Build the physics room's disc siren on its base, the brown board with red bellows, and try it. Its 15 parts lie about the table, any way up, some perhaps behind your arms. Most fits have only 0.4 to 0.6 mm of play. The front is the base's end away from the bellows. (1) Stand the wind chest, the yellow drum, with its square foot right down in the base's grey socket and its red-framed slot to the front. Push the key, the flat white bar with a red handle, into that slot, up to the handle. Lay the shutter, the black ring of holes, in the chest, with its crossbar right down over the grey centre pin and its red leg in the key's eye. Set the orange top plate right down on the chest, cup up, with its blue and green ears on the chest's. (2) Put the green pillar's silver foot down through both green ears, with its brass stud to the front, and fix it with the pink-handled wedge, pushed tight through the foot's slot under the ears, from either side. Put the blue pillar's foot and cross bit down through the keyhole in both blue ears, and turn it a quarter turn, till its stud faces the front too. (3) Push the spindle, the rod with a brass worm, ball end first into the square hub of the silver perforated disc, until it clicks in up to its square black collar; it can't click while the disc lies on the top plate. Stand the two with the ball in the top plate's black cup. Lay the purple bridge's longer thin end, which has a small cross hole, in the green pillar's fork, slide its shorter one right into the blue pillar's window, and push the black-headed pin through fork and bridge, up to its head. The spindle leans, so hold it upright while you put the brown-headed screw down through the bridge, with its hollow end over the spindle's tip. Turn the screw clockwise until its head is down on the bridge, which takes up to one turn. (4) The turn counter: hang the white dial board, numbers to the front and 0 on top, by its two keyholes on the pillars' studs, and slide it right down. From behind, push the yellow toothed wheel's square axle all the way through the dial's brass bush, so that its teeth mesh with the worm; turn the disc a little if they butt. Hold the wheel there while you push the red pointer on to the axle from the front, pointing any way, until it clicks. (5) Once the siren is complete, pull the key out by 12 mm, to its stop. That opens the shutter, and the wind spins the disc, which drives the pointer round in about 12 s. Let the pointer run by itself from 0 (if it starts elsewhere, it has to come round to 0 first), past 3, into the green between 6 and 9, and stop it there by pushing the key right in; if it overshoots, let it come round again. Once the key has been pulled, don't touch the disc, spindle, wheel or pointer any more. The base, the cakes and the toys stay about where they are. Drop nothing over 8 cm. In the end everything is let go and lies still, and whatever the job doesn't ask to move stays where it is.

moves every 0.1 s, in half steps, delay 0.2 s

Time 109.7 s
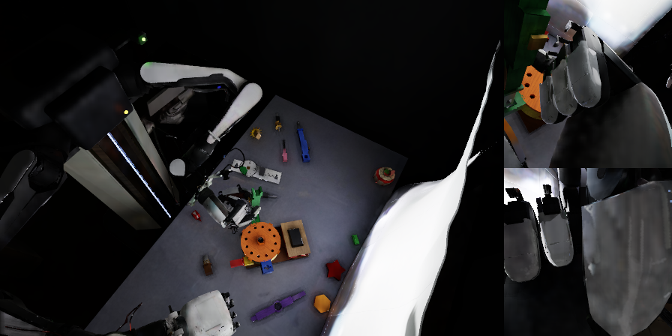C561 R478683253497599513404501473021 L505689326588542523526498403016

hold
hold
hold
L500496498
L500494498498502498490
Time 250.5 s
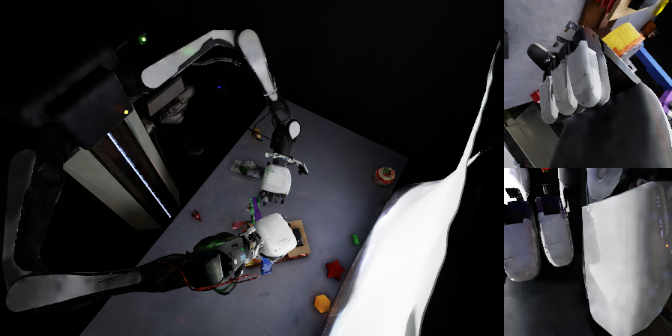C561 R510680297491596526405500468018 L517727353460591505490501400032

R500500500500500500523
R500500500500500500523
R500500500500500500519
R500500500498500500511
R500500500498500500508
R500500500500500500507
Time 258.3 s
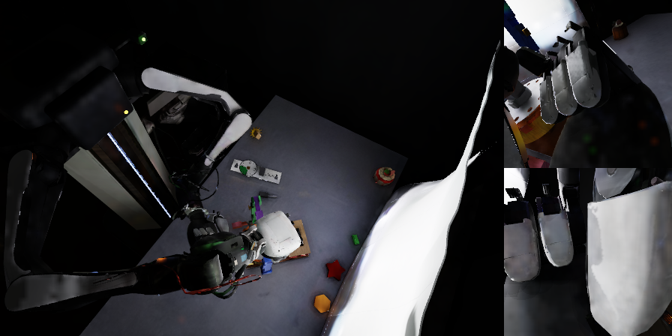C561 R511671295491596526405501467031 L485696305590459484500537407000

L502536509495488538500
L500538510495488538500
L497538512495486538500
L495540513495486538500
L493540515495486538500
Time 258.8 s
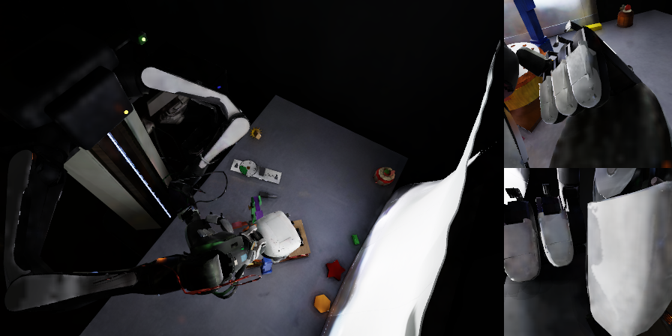C561 R511671295491596526405501467031 L488707309600494498500533406000

L486540515496486536500
L484540517496484536500
L481542518496484536500
L478542517496484536500
L475540521496484536500
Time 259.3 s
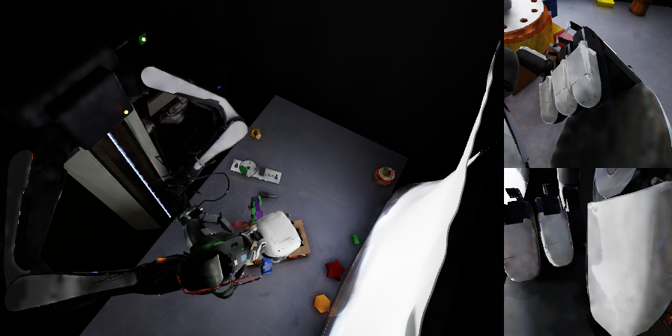C561 R511671295491596526405501467031 L486716313597523511504530405000

L473536520496484534500
L479522512499490522500
L483518511500492518500
L485518511498492518500
L487518513498492516500
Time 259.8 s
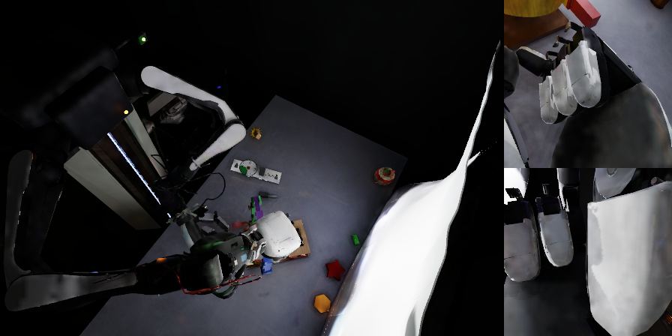C561 R511671295491596526405501467031 L481725318585547522509529405000

L490512510499492512500
L492508506500496510500
L500502502
L507500504
L515500506500498502500
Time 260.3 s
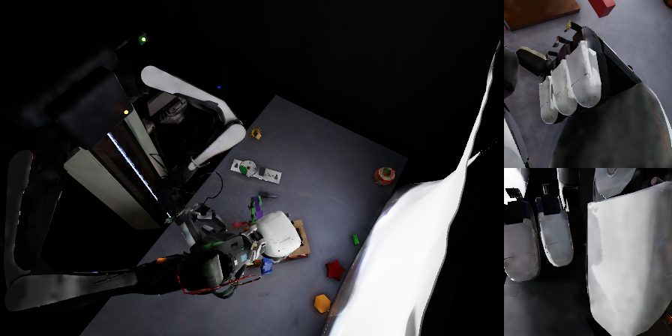C561 R511671295491596526405501467031 L479728320580555525510529405000

L519500506
L518498504
L512498503
L506498501
hold
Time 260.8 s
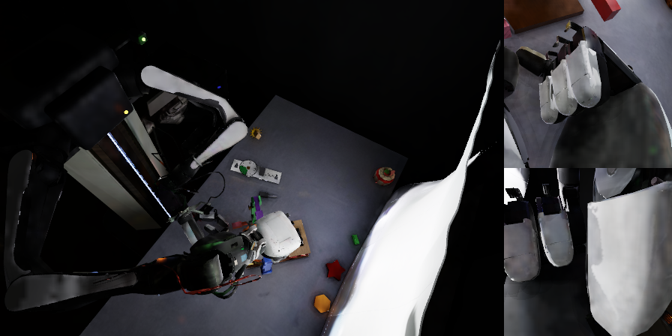C561 R511671295491596526405501467031 L482728321579555526511529405000

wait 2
L506498501
L512498501
L516498502
L518498502
L516494504
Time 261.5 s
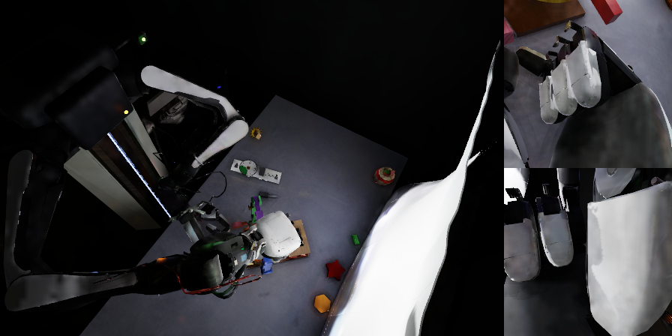C561 R511671295491596526405501467031 L484728321579555526510529405000

L514492503
L516490504
L516488504
L516488504
L516488504
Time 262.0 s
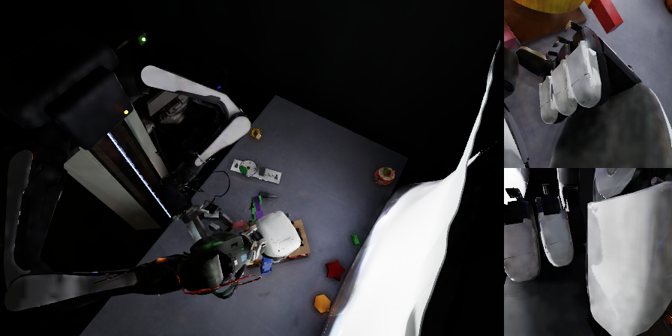C561 R511671295491596526405501467031 L486727321579556525510529405000

L514488503
L516486504
L517486506
L519486506
L516490504
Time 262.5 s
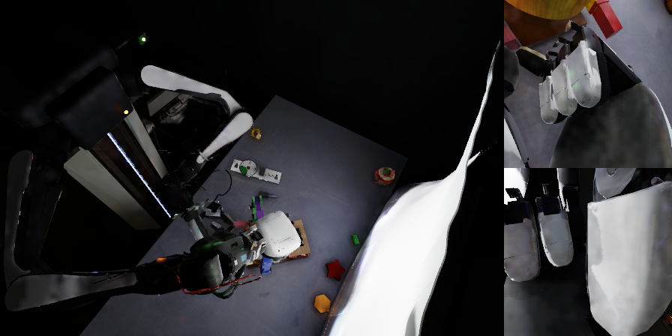C561 R511671295491596526405501467031 L486725322578558525508529405000

L516490504
L516490504499496496500
L516490504499496496500
L516492504499496496500
L516492504499496494500
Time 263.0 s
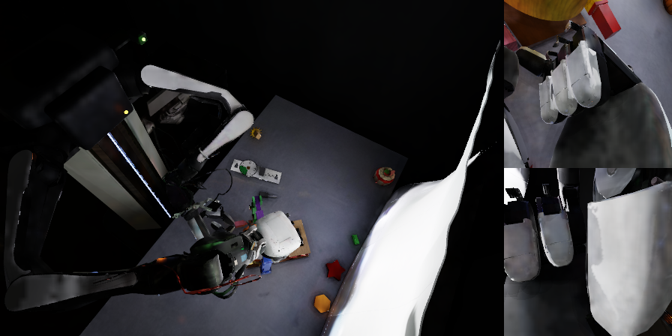C561 R511671295491596526405501467031 L486725322577559524508530405000

L514492503499496494500
L514492503
L512492503
L512494503
L512494503
L510494502
L510494502
L510494502
L508496502
L508496502
L508494502
L508494502
L508496502
L508496502
L508494502
L490502500
L470508495
L458498486500506490535
L446492475501514488535
L456488469502524484530
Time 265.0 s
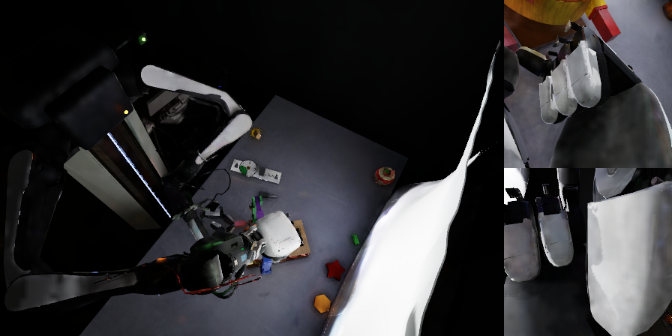C561 R511671295491596526405500467031 L487722321583549526514528405009

L466490468506532485518
L476492472508534483511
L483490474506532483508
L486488478506532481506
L486486478507532479505
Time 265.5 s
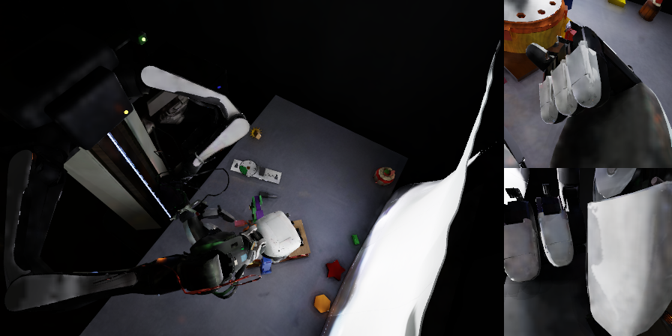C561 R511671295491596526405500467031 L487713316596526513505528404028

L484488480507530479505
L482486481509530478500
L477488482509528478500
L475488484509528478500
L471488485509528478500
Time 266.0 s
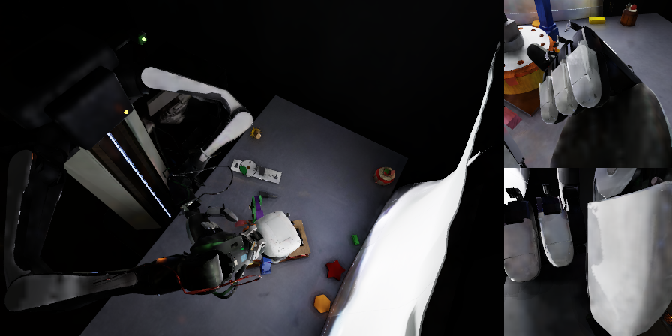C561 R511671295491596526405500467031 L489703313600496495497531405030

L471490485509528478500
L470490489510528476500
L468490488510528476500
L467492492510526476500
L464494494510524476500
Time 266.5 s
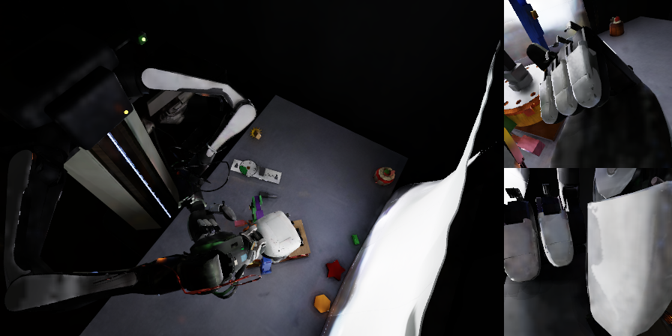C561 R511671295491596526405500467031 L486692311590462477491536407030

L464496496510524474500
L462496495510524474500
L464498498510524474500
L463498500510524474500
L462502504511522472500
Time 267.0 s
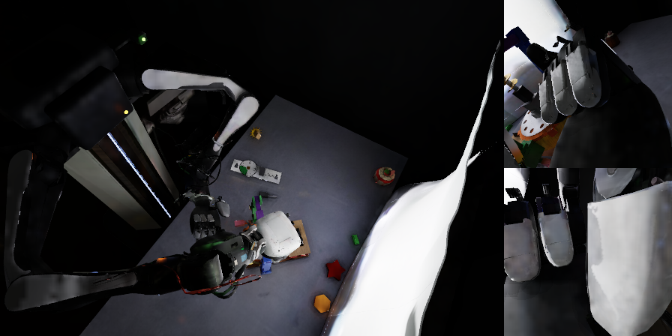C561 R511671295491596526405500467031 L481685311569437465491541409030

L462502506511522472500
L464506506510522474500
L463506508511522472500
L465508510511520470500
L466510513511518470500
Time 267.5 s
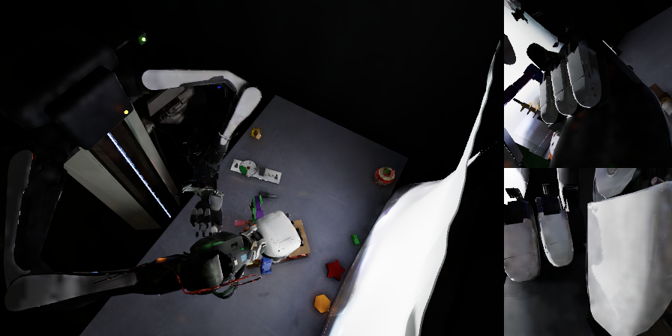C561 R511671295491596526405500467031 L475680314542420458493543410030

L470512516511518472500
L470514516513518472500
L471516518511518470500
L473516518512518468500
L477518519511516472500
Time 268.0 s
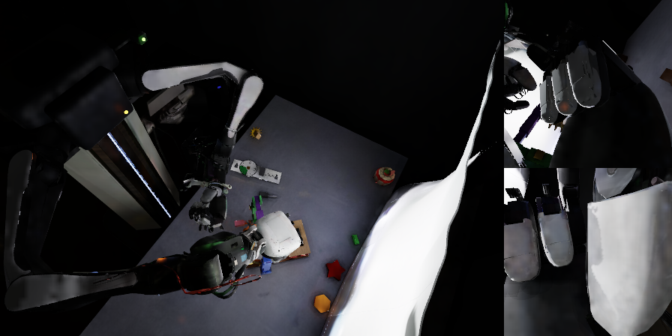C561 R511671295491596526405500467031 L469677319509411455497545411030

L484520517512514476500
L487522513512512482500
L488520506512506492500
L489520504511504496500
L487520503511506496500
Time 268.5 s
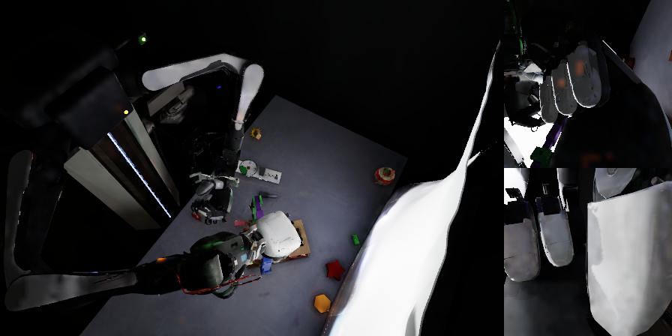C561 R511671295491596526405500467031 L467677323483412456501545411030

L485522505512508494500
L487522505512508492500
L488522508512508492500
L489520502511504496500
L493518496512502503500
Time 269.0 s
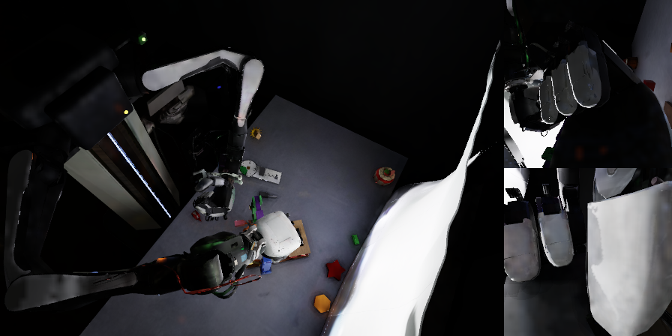C561 R511671295491596526405500467031 L466678326470415457502545411030

L491518494512500509500
L490518491512500509500
L490518491512502509500
L489518493510502509500
L491514496507500506500
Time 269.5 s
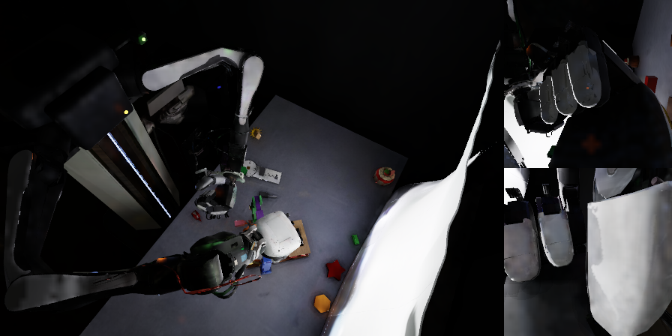C561 R511671295491596526405500467031 L466679326468416455502547412030

L493508496505500505500
L495504497
L496502499
hold
hold
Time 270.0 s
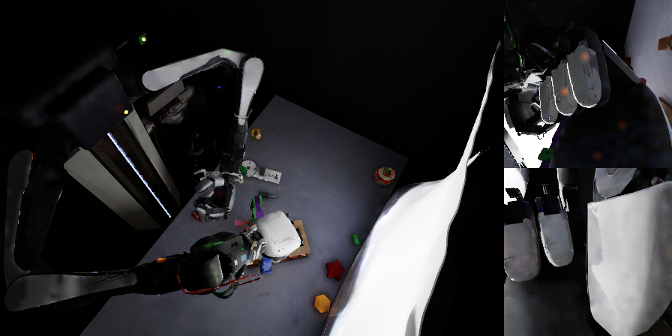C561 R511671295491596526405500467031 L465680326470417453501549413030

hold
L499502514500506484500
L498506526499512469500
L504508536499514459500
L512508538500512457500
L520510539500512457500
L522510538498512456500
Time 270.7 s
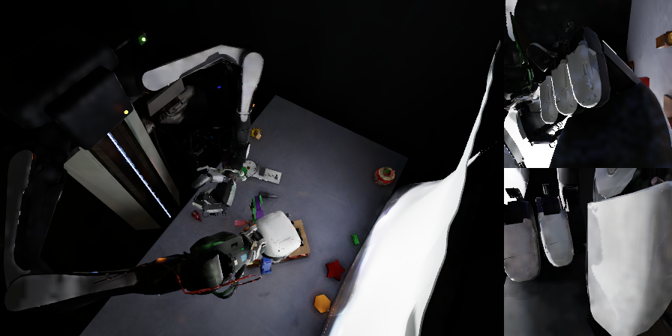C561 R511671295491596526405500467031 L463682332450425457502548412030

L526512539498512454500
L528512539500512457500
L532512540500510457500
L536514539498510454500
L538516540498510454500
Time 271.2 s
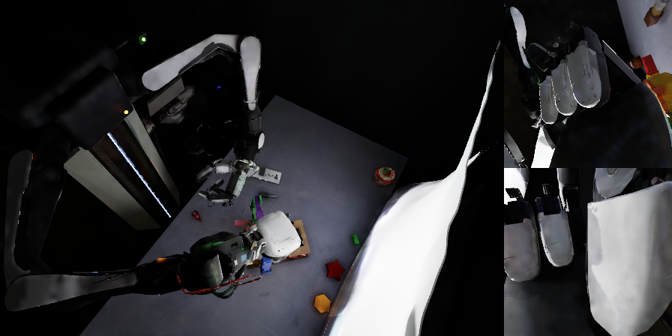C561 R511671295491596526405500467031 L466686341423446466508546411030

L540516538498510456500
L541518536498510456500
L543520535498510456500
L546522533497510458500
L546524531495510458500
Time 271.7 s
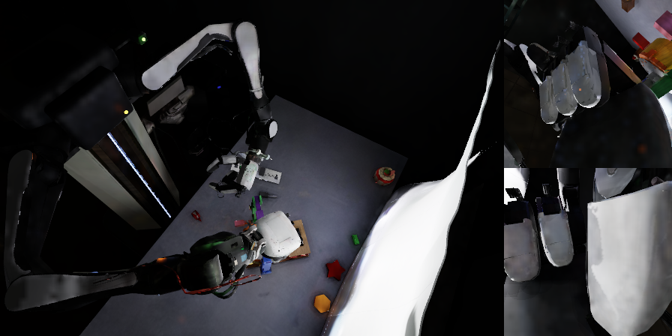C561 R511671295491596526405500467031 L473692350405479477514539409030

L547528527495510458500
L546528525495512458500
L546530521495512458500
L547530517493510459500
L550532514493510459500
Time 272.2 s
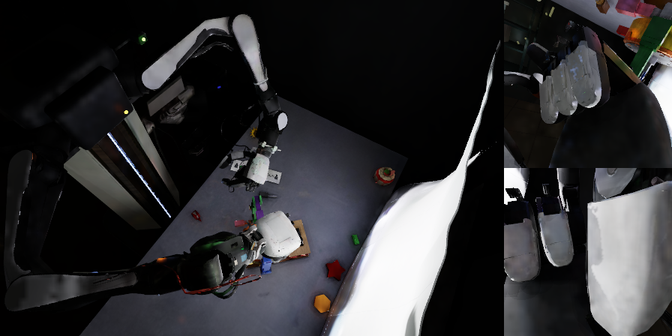C561 R511671295491596526405500467031 L482699357402513488515529405030

L549534511494512462500
L550536507492512461500
L548538505492512461500
L545538500492512463500
L544538496492514463500
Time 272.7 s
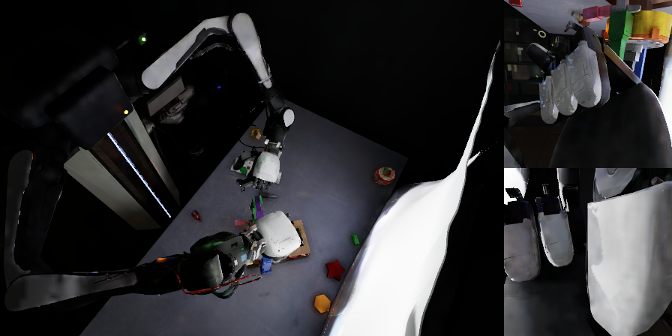C561 R511671295491596526405500467031 L494709359411545497513517402030

L545538492492514463500
L545538490492514463500
L546536488492514463500
L544536486492514465500
L543532483491514467500
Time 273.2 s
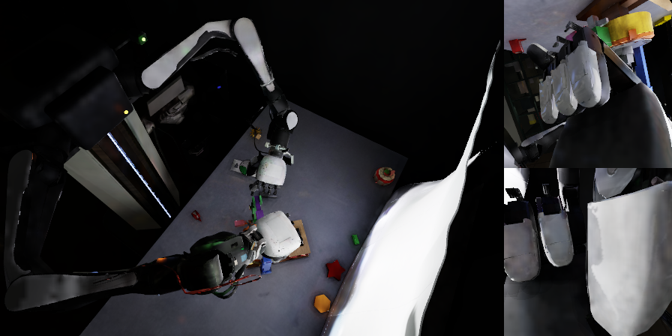C561 R511671295491596526405500467031 L503717358428570503505508400030

L537528484492512472500
L528522486493510478500
L522516486496508483500
L519514488497506485500
L519512490495506485500
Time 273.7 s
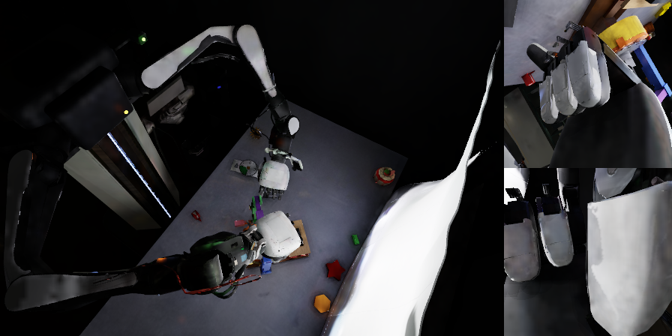C561 R511671295491596526405500467031 L512724355448585505495502400030

L516508491496504489500
L512506494498502491500
L513506495498502491500
L513506495498504491500
L514506493498504491500
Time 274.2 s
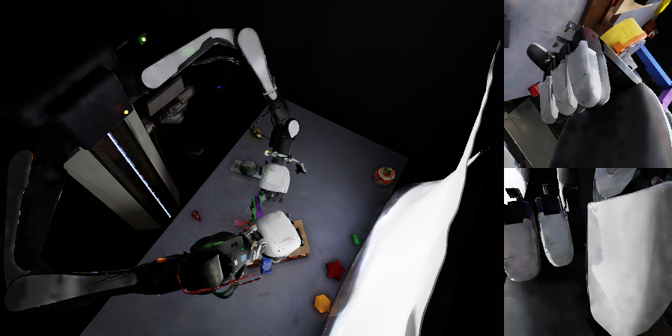C561 R511671295491596526405500467031 L515726354456590504492501400030

L512506494497502493500
L507502495
hold
hold
hold
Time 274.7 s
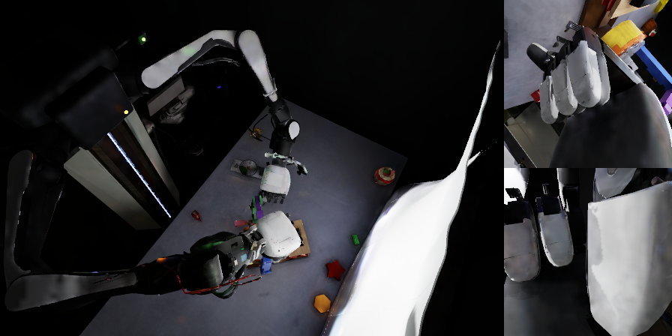C561 R511671295491596526405500467031 L517727353460591504490500401030

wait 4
L490516500
L481532502498500498500
L475540502
L472538504
L480528499
L486522499
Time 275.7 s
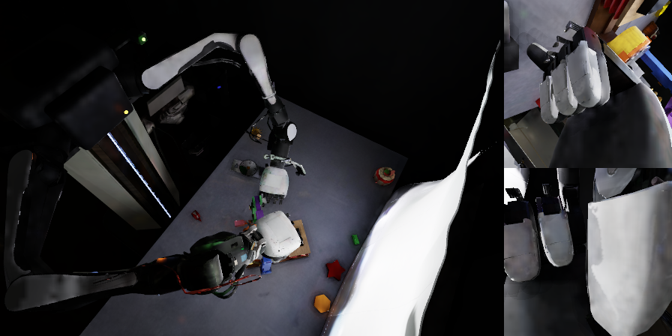C561 R511671295491596526405500467031 L515733354462593503490500400030

L492512498
L496506499
L496506499502502500468
L494506499502502500468
L494504499500500500480
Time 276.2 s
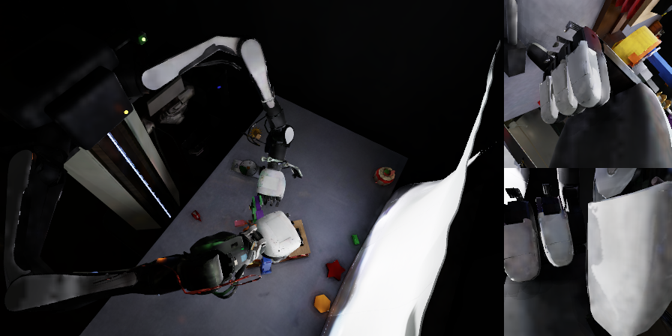C561 R511671295491596526405500467031 L514735353461592503490499400022

L497502497500500502490
L498502500500500502490
L498500500500500500490
L498488500
L500474502
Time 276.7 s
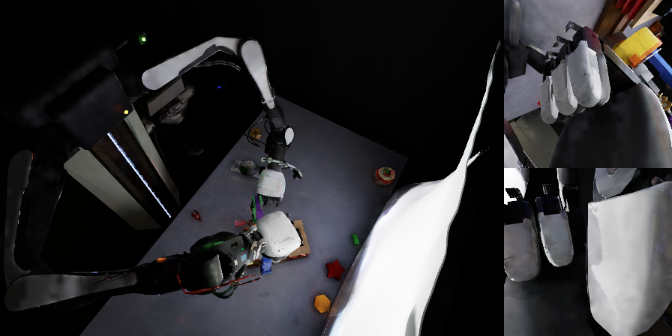C561 R511671295491596526405500467031 L513735353461592503490499400014

L502460502
L508450502
L512464503
L513480505
L509492504
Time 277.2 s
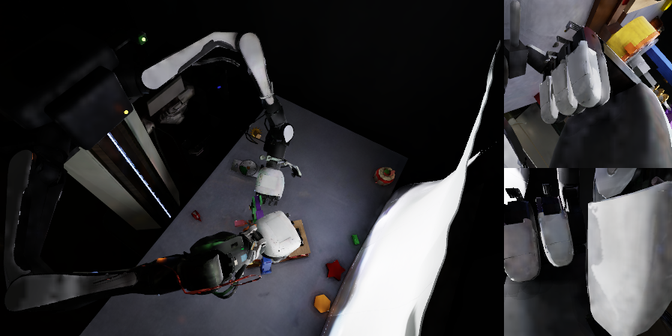C561 R511671295491596526405500467031 L512729353460592504489499401014

L504494501
L502494500
L504494501
L504496501
hold
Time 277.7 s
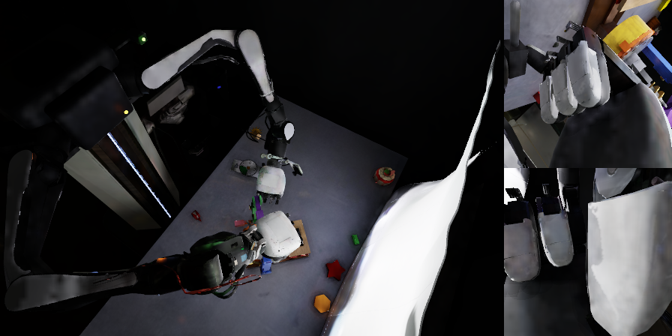C561 R511671295491596526405500467031 L513728353461592504490500401014

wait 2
R498500518508506502500 L491484496494498501490
R496500536516512502500 L481470492488496499490
R496504546522514503500 L468450487480492499490
R493508550524514503500 L462440485478490499490
R494510536518512502500 L468448488481490502490
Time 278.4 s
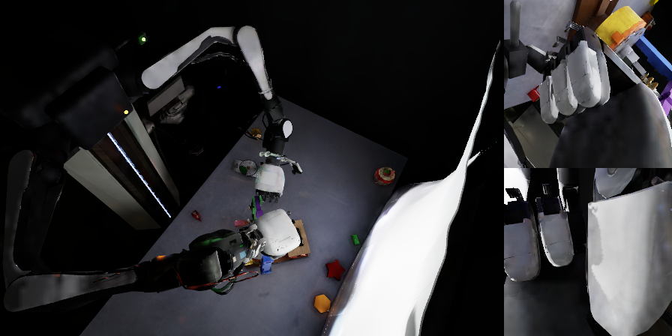C561 R510671301492593537403501474031 L511723351463593495492492401014

R494510525512508501500 L467450484481490502490
R495508523512508503500 L462450479478488499490
R495508521510508502500 L458450476478488499490
R497504512 L450454478479490501490
R499502504 L446454477478490499490
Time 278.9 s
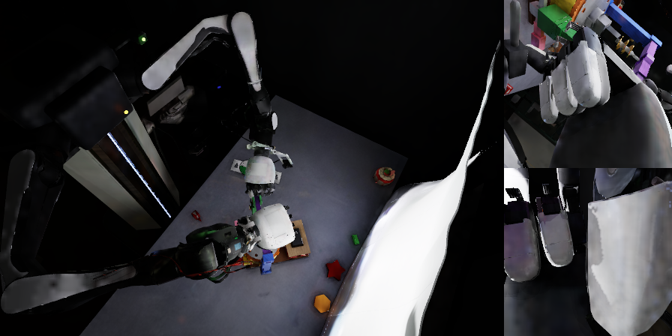C561 R509673309493587549401501484031 L502710344467590473501471404014

L444454477478490499490
L440454476477490501490
L438454475477488501490
L439456478479490501490
L446452469477490501490
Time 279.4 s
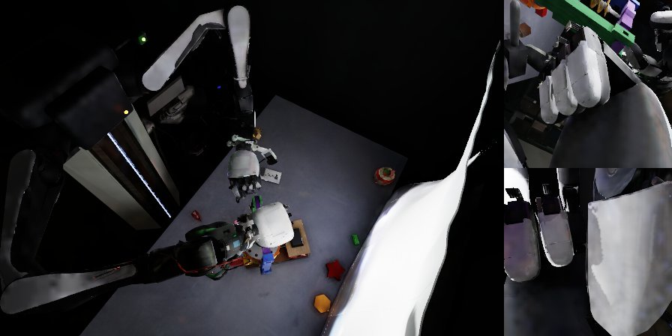C561 R509674309493587550401502484031 L492700339474585454506454411014

L460448462474488498490
L467456464477490501490
L478462460479494501490
L493468459482494500490
L499470461484494498490
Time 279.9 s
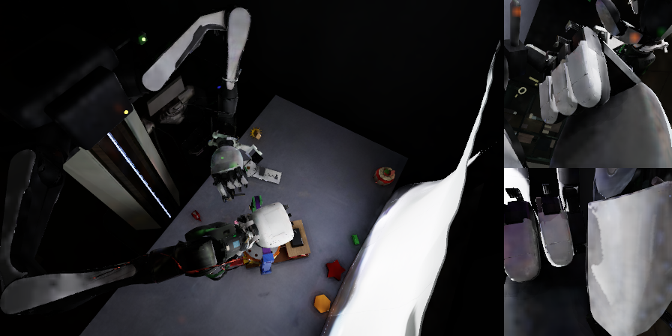C561 R509674309493587550401502484031 L485689331482576438511439422014

L497480469488496499490
L500484475489498502490
L503490480491498502490
L506490483494498501490
L506492485496498499490
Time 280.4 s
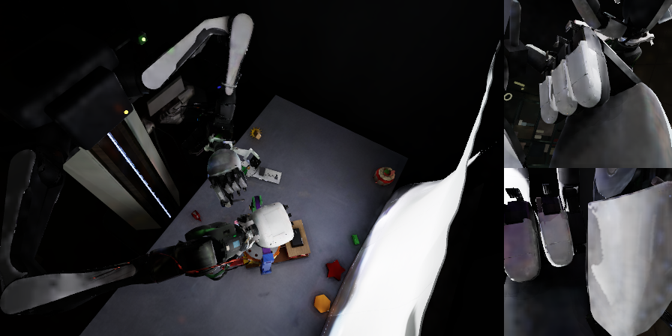C561 R509674309493587550401502484031 L485683324485569429513430429014

L505494489496498499490
L508500494
L511502498
L514502501
L512500501
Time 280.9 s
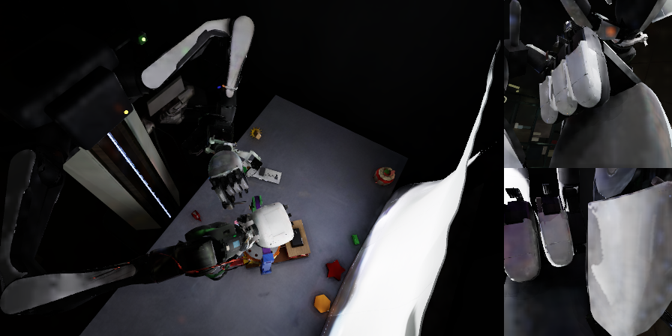C561 R509674309493587550401502484031 L487682322486568428514429431014

L508500500
L504500501
hold
hold
R488492489502498498505
